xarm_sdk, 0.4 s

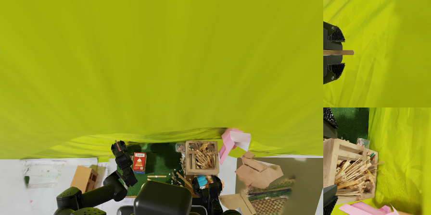R 274 -232 204, 82 10 -57, 13 -99 0, 82. L 447 259 232, 82 39 -41, 45 -89 4, 9. Camera 59 21 1600, 41 -1 -91, -1 -100 1
right.set_servo_cartesian([273.8, -232.3, 204.2, 179.8, -55.6, 7.5])
right.set_gripper_position(849)
left.set_servo_cartesian([447.0, 258.8, 232.0, 174.1, -65.4, 32.0])
left.set_gripper_position(90)

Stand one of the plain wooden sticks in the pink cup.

right.set_gripper_position(850)
left.set_servo_cartesian([454.7, 268.4, 230.5, 177.8, -69.0, 27.8])
left.set_gripper_position(28)
